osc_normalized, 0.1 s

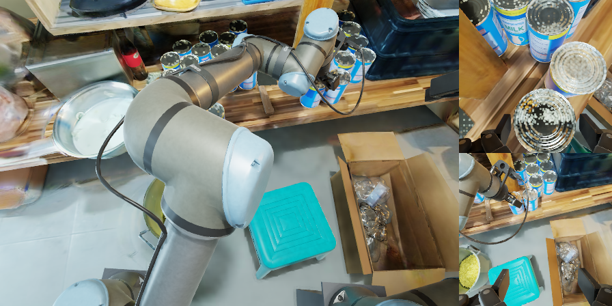R 376 -359 415, 45 1 -89, -2 -100 -2, 87. L 697 -244 103, 30 -26 -92, -66 -75 0, 87. Camera 80 -4 763, 45 6 -89, 6 -100 -4

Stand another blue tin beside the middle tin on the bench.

[0.000, 0.000, 0.000, 0.000, 0.000, 0.000, -1.00, -0.007, 0.005, 0.021, 0.000, 0.000, 0.000, -1.00]
